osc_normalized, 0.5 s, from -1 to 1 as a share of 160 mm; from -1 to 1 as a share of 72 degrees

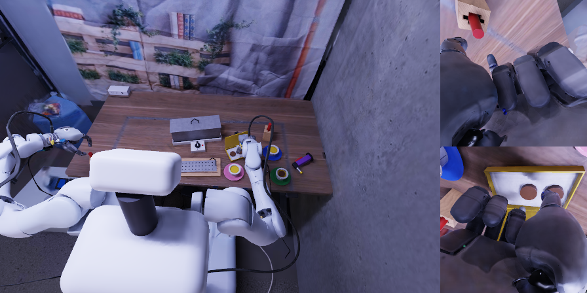R 544 -247 50, 2 5 -100, -96 28 0, 41, tips -53 -138 241, -48 -187 240, -19 -135 144, 4 -133 147, 21 -137 140. L 378 535 169, 4 9 -100, 100 -8 3, 39, tips -83 142 217, -83 190 217, -35 142 114, -14 141 109, 7 145 107. Camera -238 -211 1100, 60 6 -80, 10 -100 0

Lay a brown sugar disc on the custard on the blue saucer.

[0.057, -0.063, -0.156, 0.000, 0.000, 0.000, 0.10, 0.000, 0.000, 0.000, 0.000, 0.000, 0.000, 0.000, 0.000, 0.000, 0.000, 0.000, 0.000, 0.000, 0.000, 0.000, 0.000, 0.000, 0.000, 0.000, 0.000, 0.000, 0.15, 0.000, 0.000, 0.000, 0.000, 0.000, 0.000, 0.000, 0.000, 0.000, 0.000, 0.000, 0.000, 0.000, 0.000, 0.000]
